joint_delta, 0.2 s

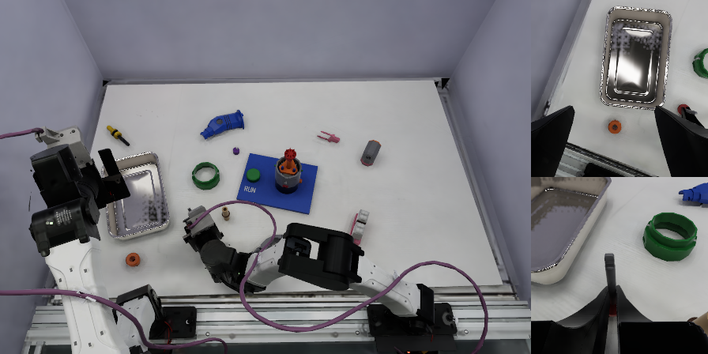R joints 76 141 77 60 47 -1, 254 224 39, 87 50 -7, 50 -86 7, 7. L joints 21 49 64 -54 -1 -1, 224 395 257, 71 29 -64, 38 -92 1, 85. Camera -155 47 969, 50 -1 -87, -1 -100 1

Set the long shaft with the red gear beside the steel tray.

R504506514540507502493 L500500500500500500501
